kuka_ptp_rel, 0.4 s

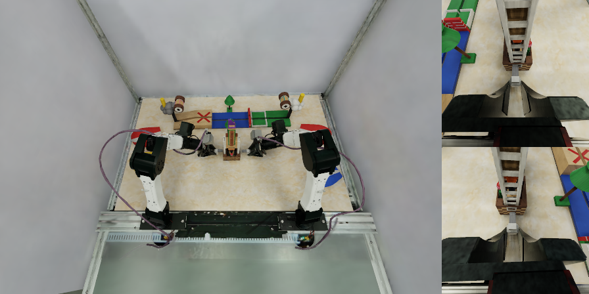R joints 11 114 60 -12 -64 -66, 345 -96 28, 0 92 -40, 100 1 2, 24. L joints -14 114 59 -8 62 60, 345 84 33, 1 -92 -40, -100 0 -1, 24. Camera -156 12 972, 49 4 -87, 1 -100 -4

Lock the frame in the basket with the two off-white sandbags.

R: PTP_REL {A1 0.06, A2 0.02, A3 0.01, A4 0.05, A5 0.03, A6 0.08}
R: GRIP(0.0)
L: PTP_REL {A1 0.00, A2 0.03, A3 0.03, A4 -0.07, A5 0.01, A6 0.00}
L: GRIP(0.0)
